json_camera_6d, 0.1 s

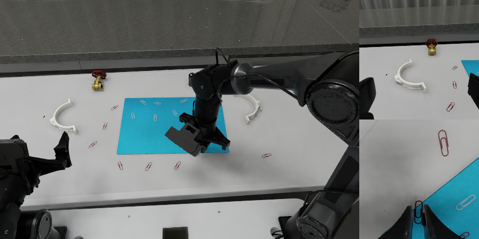R 60 75 660, 1 66 75, -75 -49 45, 8. L -312 47 545, -8 -63 78, 100 -4 7, 100. Camera 596, 0 -64 -76
{"right": {"position": [0.060, 0.075, 0.660], "rotation": [-0.661, 0.568, -0.490, -0.750, -0.488, 0.446], "gripper": 0.008}, "left": {"position": [-0.312, 0.047, 0.545], "rotation": [0.018, -0.779, -0.627, 0.997, -0.035, 0.072], "gripper": 0.100}}

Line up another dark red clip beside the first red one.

{"right": {"position": [0.044, 0.038, 0.672], "rotation": [-0.776, 0.481, -0.409, -0.631, -0.590, 0.504], "gripper": 0.000}, "left": {"position": [-0.312, 0.047, 0.545], "rotation": [0.018, -0.779, -0.627, 0.997, -0.035, 0.072], "gripper": 0.100}}
